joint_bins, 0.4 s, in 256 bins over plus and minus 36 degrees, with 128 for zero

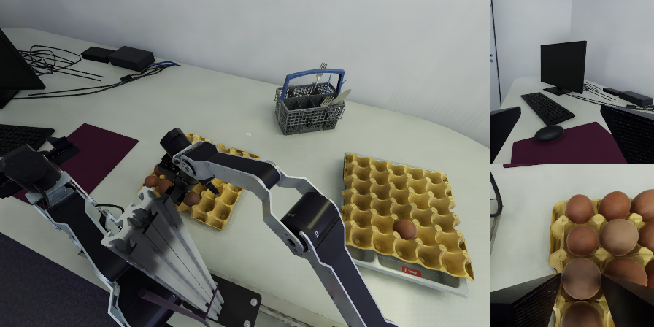R joints 67 136 107 -32 -8 -18, 197 240 57, 3 50 -86, 100 -6 -1, 43. L joints 74 18 4 14 2 -3, 89 539 225, 34 94 -2, 94 -34 2, 88. Camera -61 -66 627, 58 22 -79, 35 -94 0

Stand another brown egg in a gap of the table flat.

128 128 129 128 127 128 167 128 128 128 128 128 128 255
